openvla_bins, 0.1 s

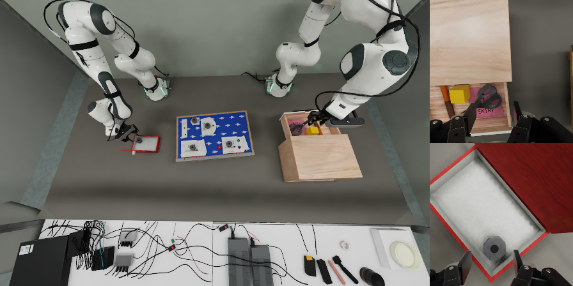R -599 -39 1083, 19 45 87, -67 71 -22, 58. L 496 -98 710, 4 33 94, -100 1 4, 53. Camera 1054, -4 -33 -94

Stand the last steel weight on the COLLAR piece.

129 129 130 128 128 128 168 128 128 128 128 128 128 149
